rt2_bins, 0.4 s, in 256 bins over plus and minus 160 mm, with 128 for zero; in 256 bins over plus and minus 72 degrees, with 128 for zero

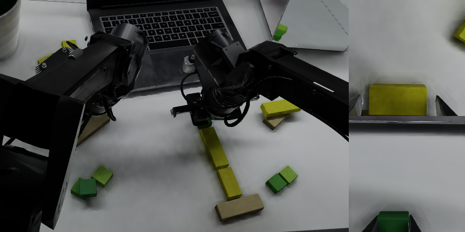R 447 -21 15, 26 7 -96, 25 -97 0, 27. L 437 219 23, 27 31 -91, 76 -65 0, 71. Camera -8 200 708, 54 -19 -82, -7 -98 19

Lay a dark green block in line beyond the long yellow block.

0 128 128 128 128 128 128 134 129 129 123 128 128 128 55
